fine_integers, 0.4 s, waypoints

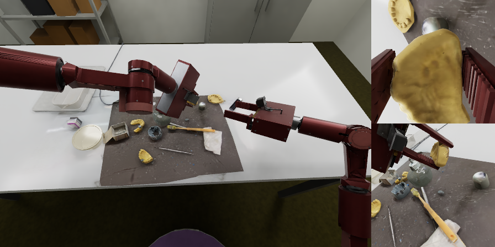R 609 -155 151, 50 82 -27, 70 -57 -43, 92. L 697 -23 98, 43 -40 -81, -69 45 -58, 41. Base. Head 0 58. Camera 296 0 560, 54 0 -84, 0 -100 0
60916,-15459,15057,-19276,-5616,-11175,9200,69732,-2293,9768,-13022,24921,-8494,4058,0,0,0,2,10131

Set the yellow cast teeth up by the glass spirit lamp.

61165,-13567,15997,-18448,-2845,-9543,9200,68619,-2369,12251,-15955,21809,-12990,3698,-4,-2,0,1,10113
